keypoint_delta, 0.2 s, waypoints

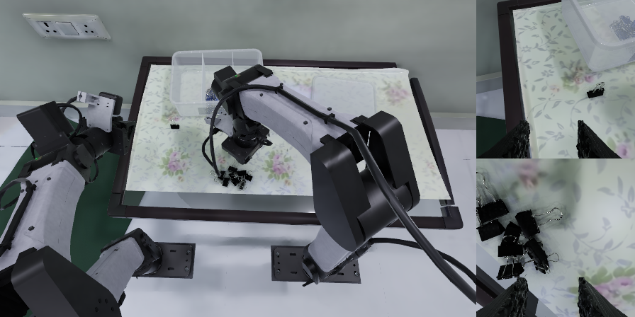R 18 585 247, 0 100 -9, 63 7 77, 37. L -277 530 311, 21 60 77, 96 2 -28, 36. Camera 662, 0 93 38, 100 0 0

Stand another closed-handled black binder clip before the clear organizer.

R473504500535494478519496478 L489473490540512457543516486
